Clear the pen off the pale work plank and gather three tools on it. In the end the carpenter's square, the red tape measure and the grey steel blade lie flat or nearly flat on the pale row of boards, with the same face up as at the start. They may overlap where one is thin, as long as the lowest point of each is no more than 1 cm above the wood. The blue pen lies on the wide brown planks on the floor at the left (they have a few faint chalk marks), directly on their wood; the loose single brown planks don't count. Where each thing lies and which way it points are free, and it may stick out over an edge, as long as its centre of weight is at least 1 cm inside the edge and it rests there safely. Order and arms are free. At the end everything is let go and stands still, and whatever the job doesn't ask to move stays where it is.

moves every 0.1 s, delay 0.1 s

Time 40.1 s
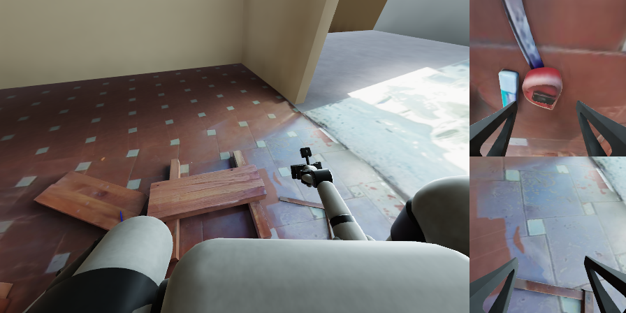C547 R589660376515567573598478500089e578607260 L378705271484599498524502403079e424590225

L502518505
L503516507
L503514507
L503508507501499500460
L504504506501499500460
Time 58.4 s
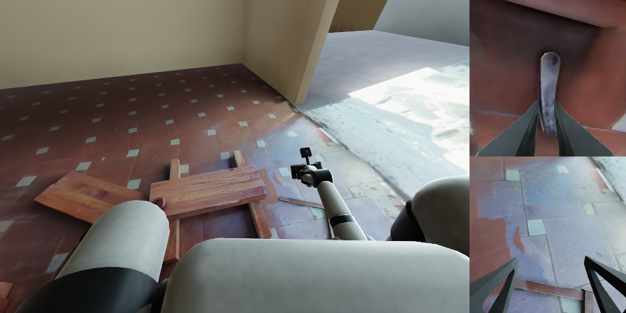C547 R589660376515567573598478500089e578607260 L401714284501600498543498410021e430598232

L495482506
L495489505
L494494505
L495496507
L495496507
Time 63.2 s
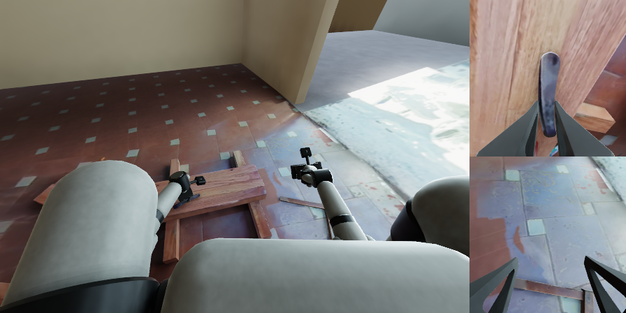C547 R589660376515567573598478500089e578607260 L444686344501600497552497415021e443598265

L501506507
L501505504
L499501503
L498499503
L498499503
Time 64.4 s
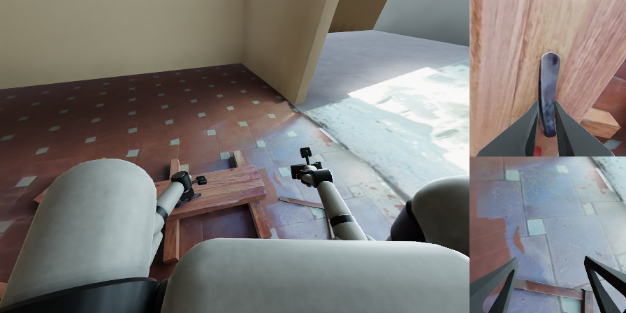C547 R589660376515567573598478500089e578607260 L445688346500600499552499415021e445599266

L500501500500500500520
L500501500500500500513
hold
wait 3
R505505497499501501500 L500494499
R509509494499502503500 L500487500
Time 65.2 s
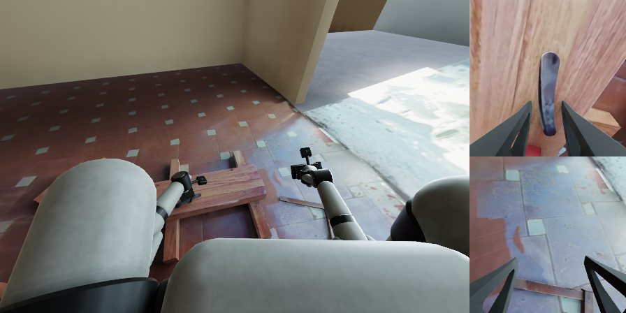C547 R589660376515567573598478500089e578607259 L445688346500600499552499415039e445599266

R517516487497503504490 L498479504502499498500
R522524481495502505490 L495477507504499496500
R522524481496502505495 L494479506505499496500
R522522481496502504495 L493480506505499496500
R521522480496502504495 L496481507506499495500
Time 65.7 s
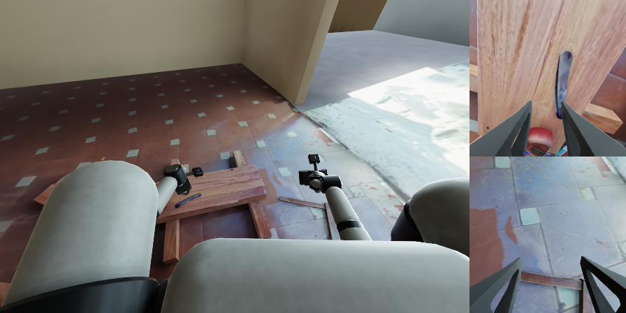C547 R598668370514571569599485496078e580607257 L442676352504600508553505416039e440597264

R522523479496502504500 L495479510507500495500
R523524477496503504500 L496485506505500497500
R521523477496503504500 L499492501503500497500
R521523478496502504500 L502496500502500497500
R521522477496502504492
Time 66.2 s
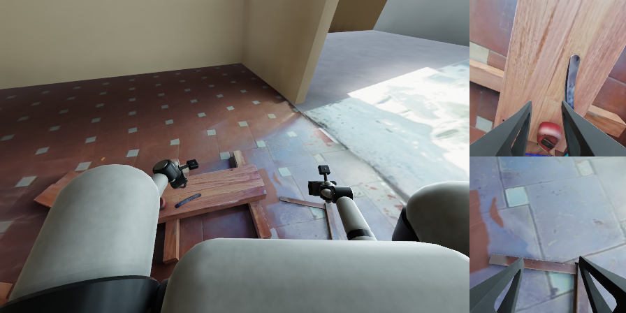C547 R609678359512577563599491493074e582607253 L440668356510598517555509417039e437597260

R521521476496503504492
R520522476497503504495 L502500499
R519522476497502504500 L502501499
R520522474496503503500
R520521475497503503500
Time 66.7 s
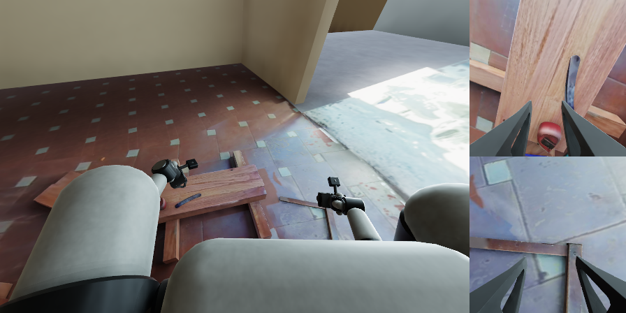C547 R618688349510581558599496489066e585607251 L440667356511598518555509417039e437597260

R517521476498503503500
R515519477498503502500
R512517480498503502500
R510513484499502502500
R507507490
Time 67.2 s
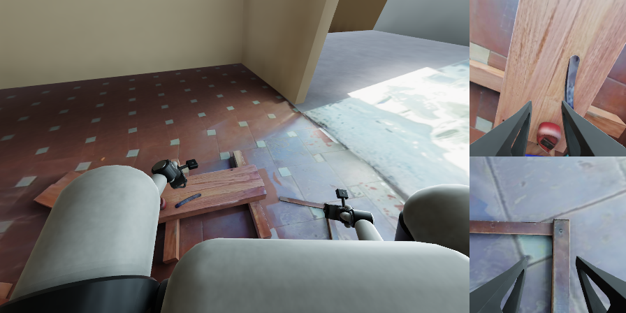C547 R627698336510584553599498483066e586607250 L440667355511598518555509417039e437597260

R505506493500501501500
R503508492500502501500
R503508492
R503506494500502501500
R502506494
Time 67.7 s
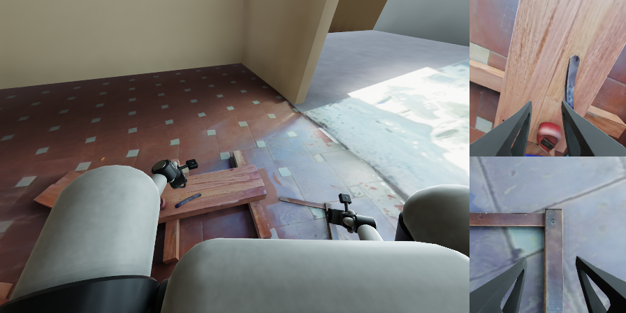C547 R629701332511585552598498481066e587607249 L440667355511598518555509417039e437597260

R502505495
R501505495500501502500
R501505495
R500503497
R500502500
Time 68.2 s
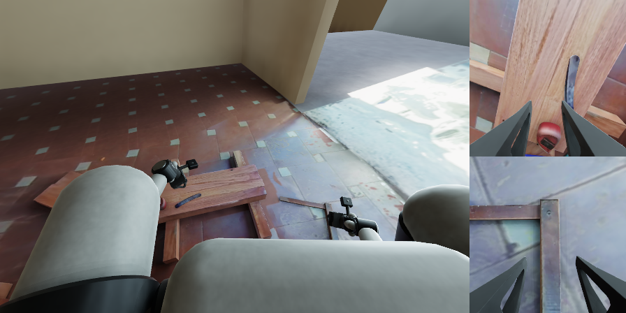C547 R630703329511585551598499480066e587607249 L440667355511598518555509417039e437597260

hold
hold
hold
hold
hold
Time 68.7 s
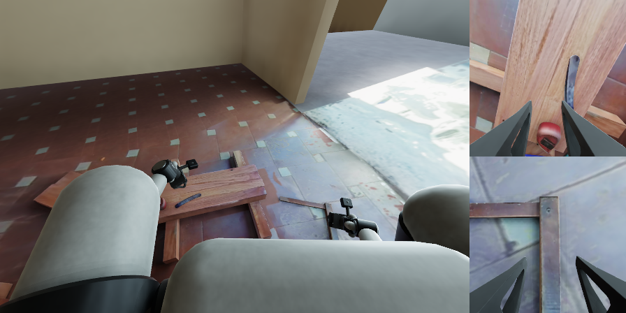C547 R630704329511586551598500480066e587607249 L440667355511598518555509417039e437597260

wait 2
R499504500
R499508500500501500500
R499513500
R498514501
R498514502
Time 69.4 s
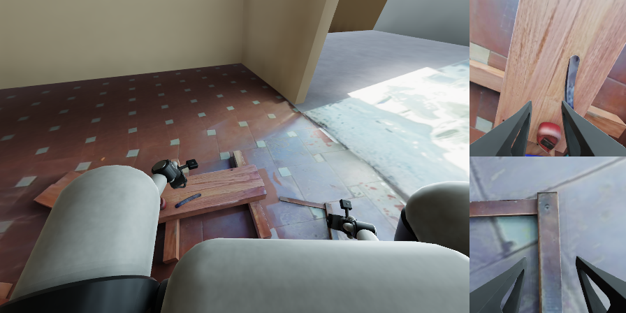C547 R631708328511585551597500478066e586606254 L440667355511598518555509417039e437597260

R498514504
R498512504
R499512504 L500502499
R498507503500500500460 L498502497
R499502504501499499460
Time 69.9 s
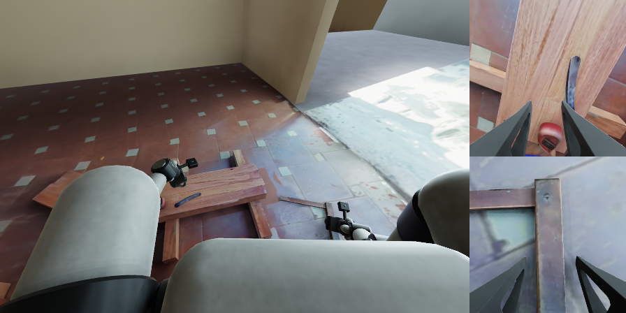C546 R630708338511586551597501478058e585598274 L439662366510598519554510417039e436593269

R501501501500500499460
R500501500499500499467e500499503
R501502497499500500467
R501502498499500499467
R502498499
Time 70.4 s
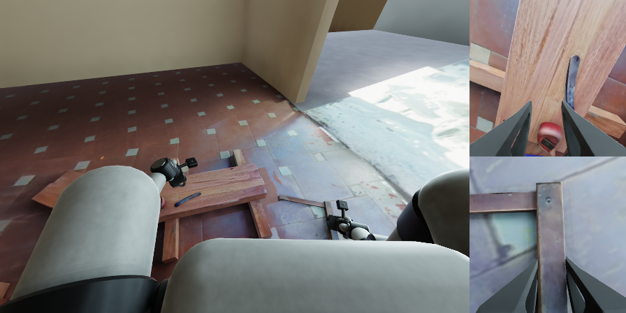C546 R628707340511585552598501478033e585598273 L439661365511598518555510417039e436593269

R501495498
R503488499
R506486495
R505481500e502508474
R502480502e500506478
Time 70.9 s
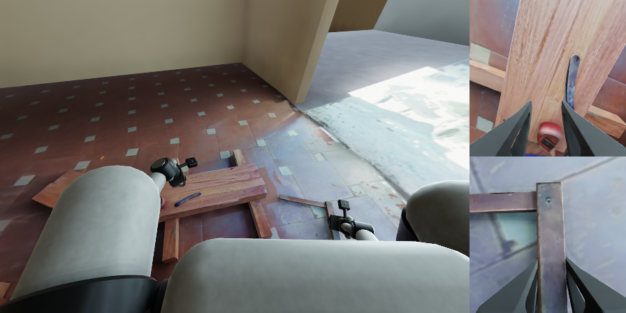C546 R628703338511586551598501478033e587602262 L439661365511598518555510417039e436593269

R502488502
R500497501
R503499501
R503498502
R503498503
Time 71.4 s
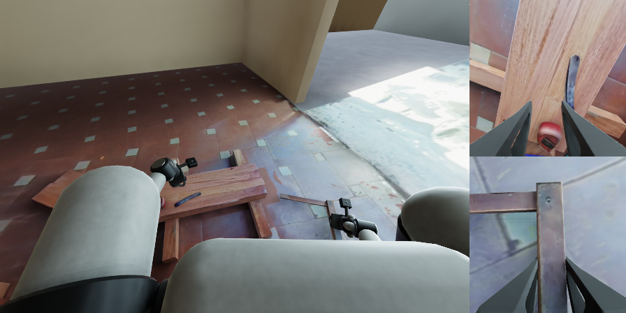C546 R628700338510586551598501479033e587603257 L439661365511598518555510417039e436593269

R503497504
R502498503
R501498503
R500499502
R500499502
R500500502
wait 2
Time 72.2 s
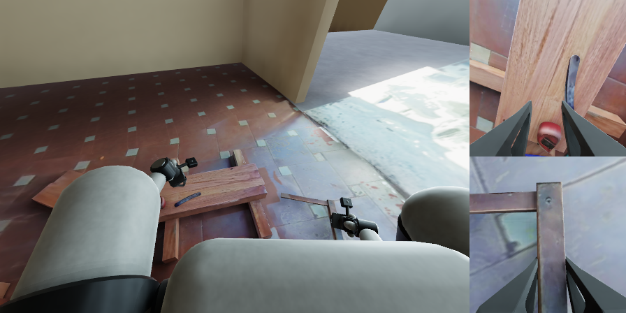C546 R629699338511585551598501478033e587603257 L439661365511598518555510417039e436593269

R499502499
R499502498
R499502499
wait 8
R499497499498497501490
R498493499497495502490
R492483504496489502490
R485476508494485503490
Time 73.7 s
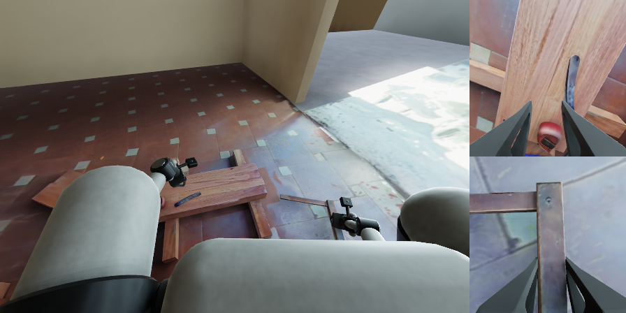C546 R628698337508587548598500482033e589602256 L439661365511598518555510417039e436593269

R476472512494482503490
R472471514495481503490
R469475513497483502490
R471479513497486502490
R471480514498486502490
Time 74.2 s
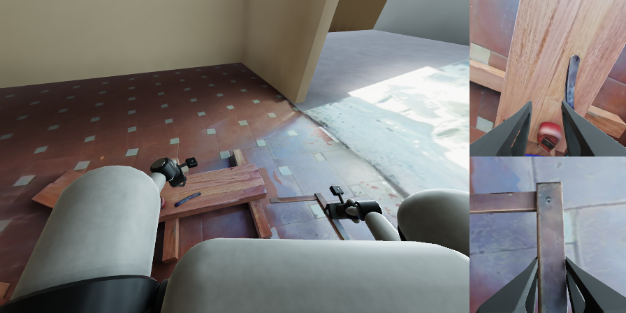C546 R617686342493591540600503509033e597597253 L439661365511598518555510417039e436593269

R482486510499491501490
R483487512500493501490
R476487511499491501490
R465483516500488502490
R477486514501492501490
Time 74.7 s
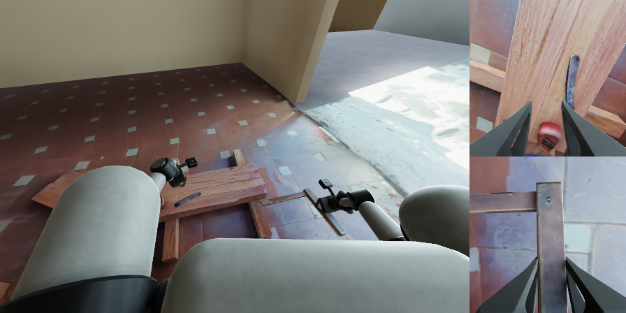C546 R603679347484592535596507527033e600594256 L439661365511598518555510417039e436593269

R480488513500493501490
R475489513500492501490
R464487517500490502490
R475489514501493501490
R475489515501494502490
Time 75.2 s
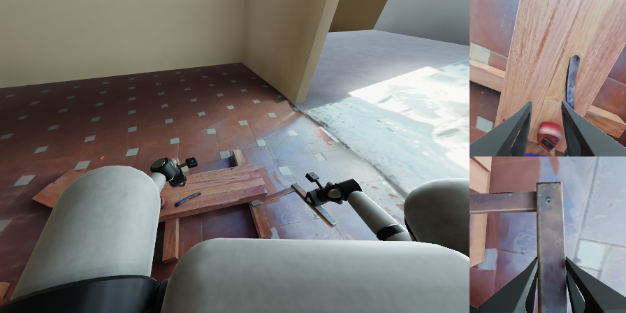C546 R590675353479592532592507540033e600592261 L439661365511598518555510417039e436593269

R471491514501493501490
R464490516501491502490
R474492512501494502490
R476493513501495502490
R472494514501494501490
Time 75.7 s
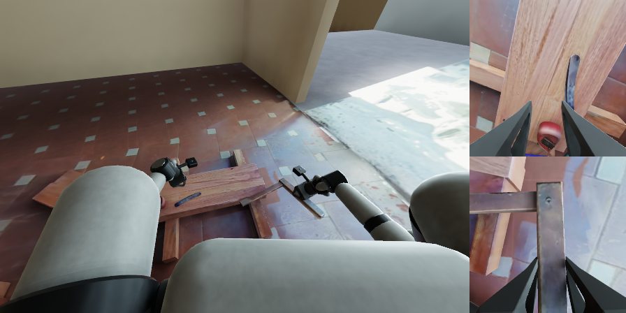C546 R577671359474592531587508549033e598592267 L439661365511598518555510417039e436593269

R463494516501492502490
R471494513501494502490
R475494514501495501490
R472496515502495501490
R463496517502493502490
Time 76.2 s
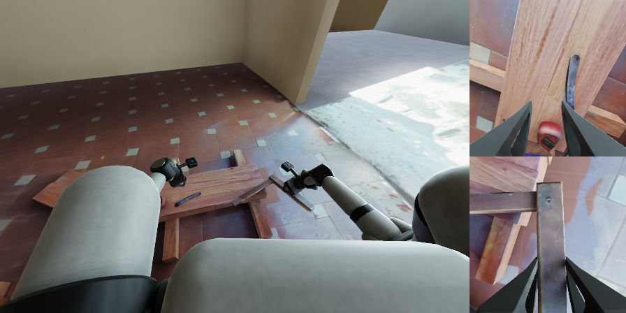C546 R566670364472591529582507557033e594592273 L439661365511598518555510417039e436593269

R469496512502495503490
R471495514502495503490
R469497517503495501490
R462498518503494501490
R467496513502495503490
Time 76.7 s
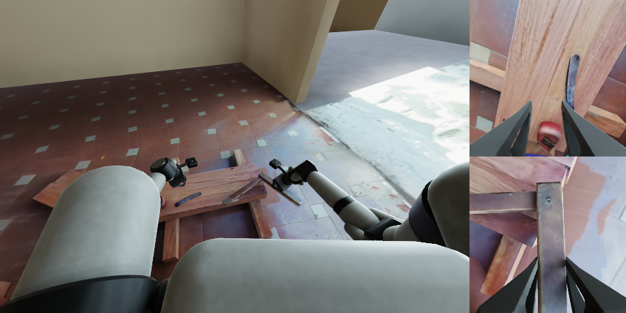C546 R551671370469591528577506563033e586592281 L439661365511598518555510417039e436593269

R471497514503496502490
R470501517504496501490
R463503517505495502490
R468500512504496502490
R474500513504497502490
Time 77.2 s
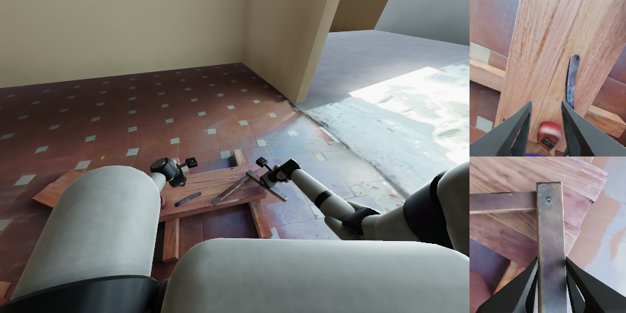C546 R537673375465589530572506569033e576592287 L439661365511598518555510417039e436593269

R479504514505498501490
R480505512504498501490
R481503510504498501490
R484500511504499501490
R487498511503499501490
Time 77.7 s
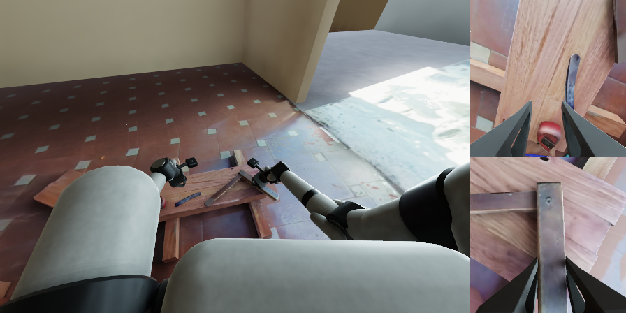C546 R528677378464587532570503571033e569592290 L439661365511598518555510417039e436593269

R490499509503499501490
R493500508503498501490
R494502507502498501490
R494502506
R493502505502498502490
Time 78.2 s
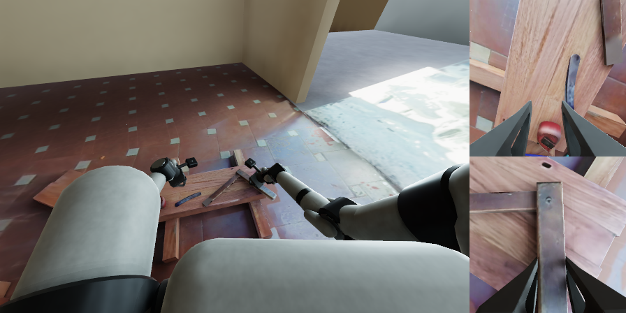C546 R525679381463586535569501572033e565591293 L439661365511598518555510417039e436593269

R494501503
R496500502
R497499501
R497499501
hold
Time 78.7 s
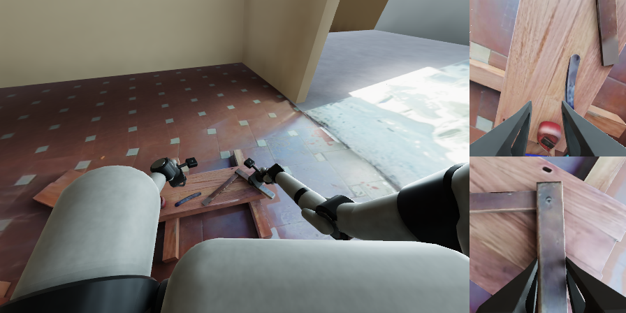C546 R524680381462585536568500573033e563590294 L439661365511598518555510417039e436593269

hold
R498499501
R498499501
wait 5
R500500501500500500520
R500501501500500500520
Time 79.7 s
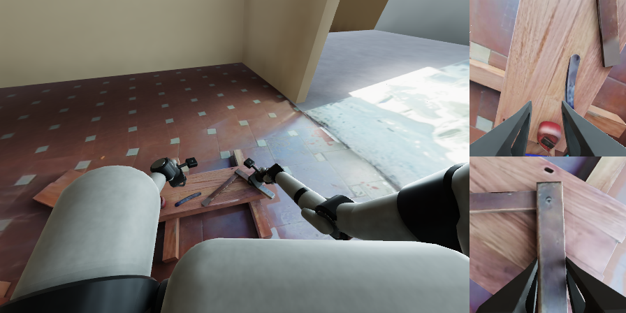C546 R524680381461585535568501574034e563590294 L439661365511598518555510417039e436593269

R500501500500500500518
R502503497
R503505496
R501504497
R500504497
R501498498
R501492498
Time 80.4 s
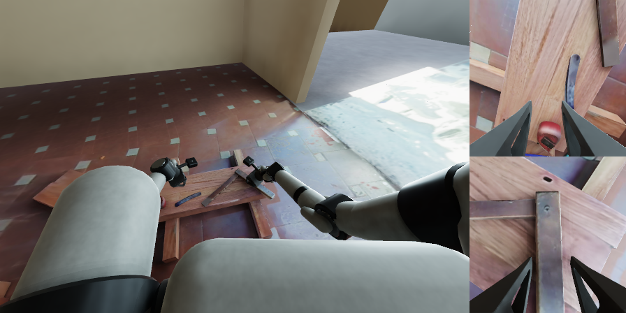C546 R523678383460584536567500574051e563590294 L439661365511598518555510417039e436593269

R501479499
R502470499
R501468506502503501500
R500470512504505502500
R501479511503505502500
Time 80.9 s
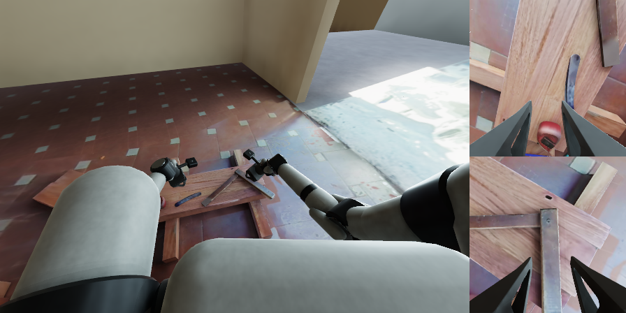C546 R521665384459583537568501573051e569591291 L439661365511598518555510417039e436593269

R503486508502504501500
R505495504500503500500
R503499502
R503500502
R503500502
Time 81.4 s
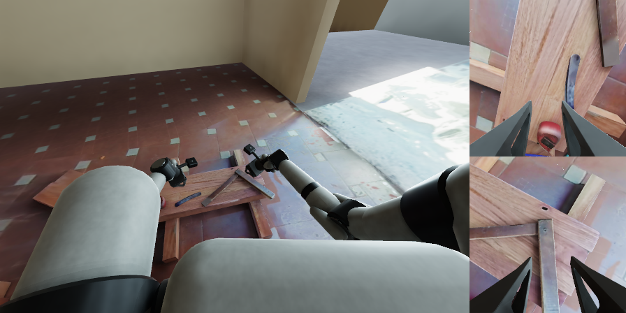C546 R521660386459582540571501571051e570591291 L439661365511598518555510417039e436593269

R503500502
R502500501
R502501501
R502501501
hold
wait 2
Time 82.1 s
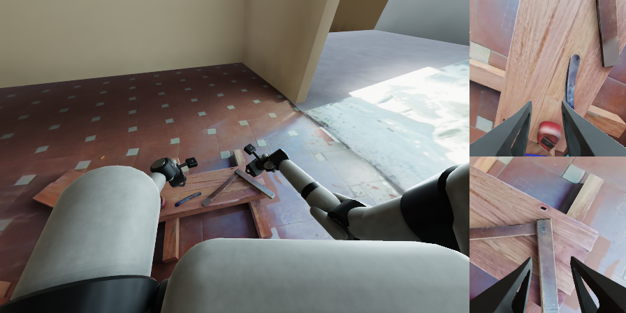C546 R521660386459582541571501570051e570591291 L439661365511598518555510417039e436593269

hold
hold
hold
hold
hold
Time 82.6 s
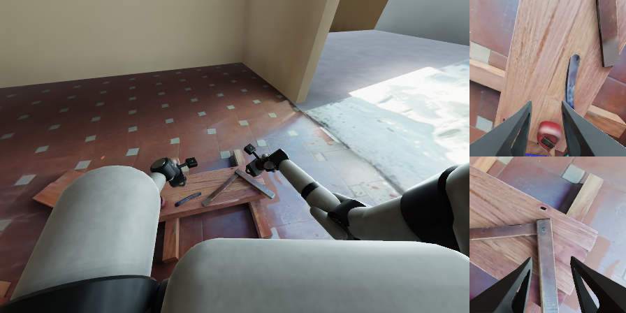C546 R521660386459582541571501570051e570591291 L439661365511598518555510417039e436593269

hold
hold
hold
hold
hold
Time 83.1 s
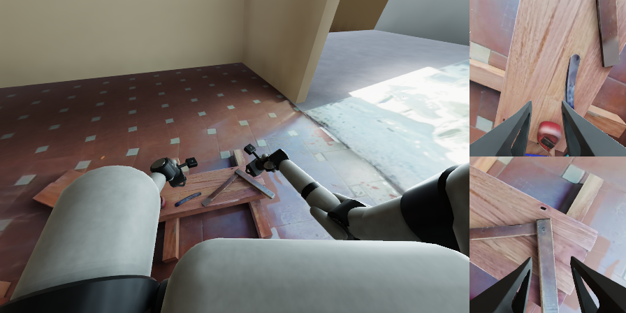C546 R521660386459582541571501570051e570591291 L439661365511598518555510417039e436593269

done
